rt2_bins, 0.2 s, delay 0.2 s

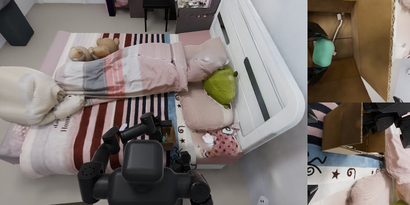R 265 -221 135, 82 15 -55, 17 -99 -2, 105. L 386 -108 96, -30 -36 -88, -95 9 29, 55. Camera -108 -39 1360, 55 -1 -83, 0 -100 1

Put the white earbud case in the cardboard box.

0 128 128 128 128 128 128 0 128 128 124 128 128 128 162
